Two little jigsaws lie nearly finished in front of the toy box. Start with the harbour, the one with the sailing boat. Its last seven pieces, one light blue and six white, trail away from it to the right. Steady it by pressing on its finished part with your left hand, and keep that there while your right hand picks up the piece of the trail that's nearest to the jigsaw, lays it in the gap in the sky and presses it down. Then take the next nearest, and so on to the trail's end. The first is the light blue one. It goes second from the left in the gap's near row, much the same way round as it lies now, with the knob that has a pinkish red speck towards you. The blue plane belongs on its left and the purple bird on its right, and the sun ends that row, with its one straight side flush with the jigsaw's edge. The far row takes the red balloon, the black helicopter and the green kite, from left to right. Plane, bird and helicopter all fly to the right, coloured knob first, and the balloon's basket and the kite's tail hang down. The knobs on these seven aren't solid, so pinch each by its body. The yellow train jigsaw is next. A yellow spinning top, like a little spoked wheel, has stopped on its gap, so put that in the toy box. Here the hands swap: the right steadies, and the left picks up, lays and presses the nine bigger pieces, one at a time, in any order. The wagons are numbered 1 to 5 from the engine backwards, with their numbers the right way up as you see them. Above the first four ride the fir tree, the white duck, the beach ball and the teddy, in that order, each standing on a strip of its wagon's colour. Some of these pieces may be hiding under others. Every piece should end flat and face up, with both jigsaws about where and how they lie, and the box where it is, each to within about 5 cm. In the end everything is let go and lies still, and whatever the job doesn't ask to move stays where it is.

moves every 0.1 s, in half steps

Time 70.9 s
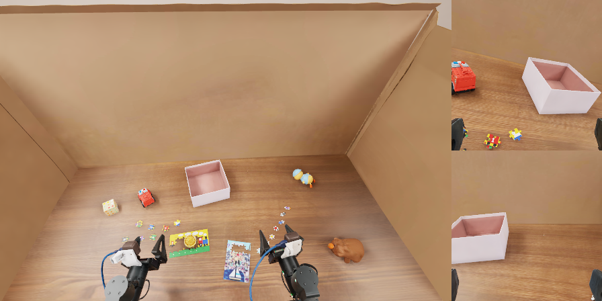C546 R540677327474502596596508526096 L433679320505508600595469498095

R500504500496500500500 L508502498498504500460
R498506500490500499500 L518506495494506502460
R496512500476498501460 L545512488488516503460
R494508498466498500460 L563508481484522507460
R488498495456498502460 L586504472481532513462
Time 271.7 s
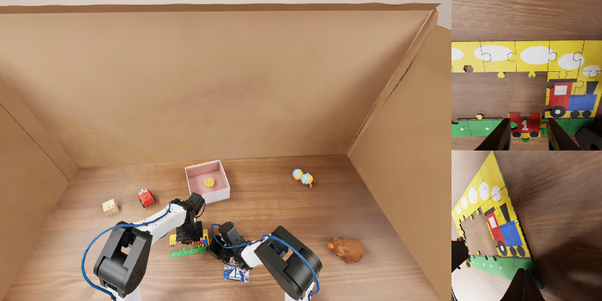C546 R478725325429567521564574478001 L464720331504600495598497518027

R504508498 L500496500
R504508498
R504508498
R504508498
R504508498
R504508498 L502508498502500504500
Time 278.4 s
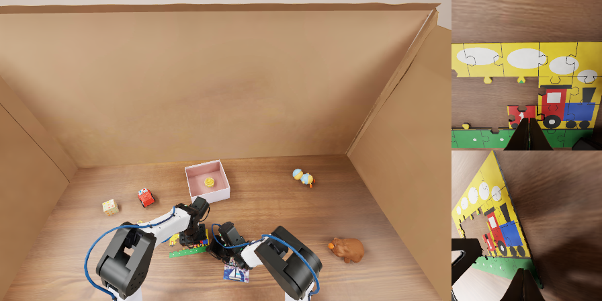C546 R478725325429567521564574478001 L466723331501600500598499518002

R504508498 L489536481490498505500
R504508498 L491532483490500505500
R504508498 L491528483490500503500
R504508498 L491528483492500504500
R504508498 L491528485492500504500
R504508498 L491528483492498504500
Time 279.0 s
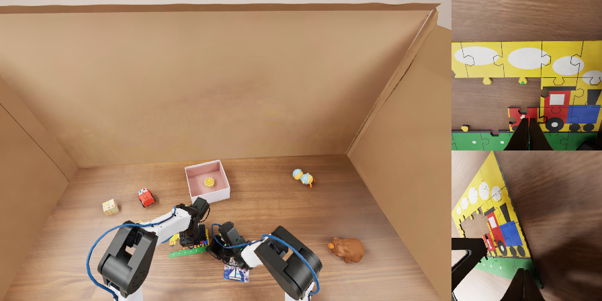C546 R478725325429567521564574478001 L466724330500600499598500518002

R504508498 L491526485492498504500
R504508498 L493518488494498504500
R504508498 L494512492
R504508498 L494512492
R504508498 L494512492
R504508498 L494512492
R504508498 L494510492
R504508498 L494510492
R504508498 L494512492
R504508498 L494510494
R504508498 L494510492
R504508498 L494512492
R504508498 L498494500502500500500
R504508498 L502478506506500496500
R504508498 L502472508508500496500
R504508498 L503466510510500495500
R504508498 L503466510510500495500
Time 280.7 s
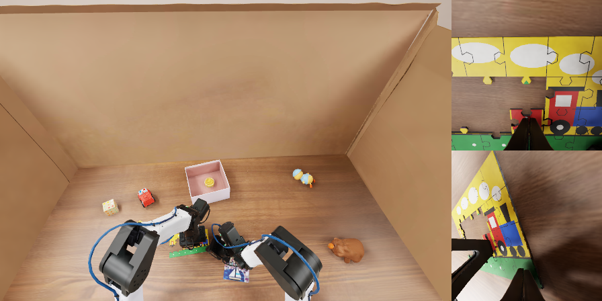C546 R478725325429567521564574478001 L465725330499600497598501518002

R504508498 L503468510510500495500
R504508498 L505468512510500495500
R504508498 L505468514512500495500
R504508498 L505468514512500495500
R504508498 L505468514510500495500
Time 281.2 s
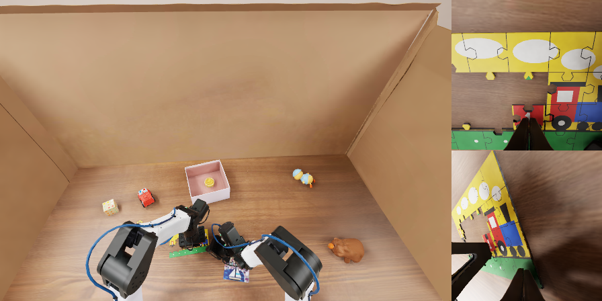C546 R478725325429567521564574478001 L465724329500600499598500518002

R504508498 L505472514508500496500
R504508498 L503482510506500496500
R504508498 L504490508
R504508498 L502492508
R504508498 L502496506
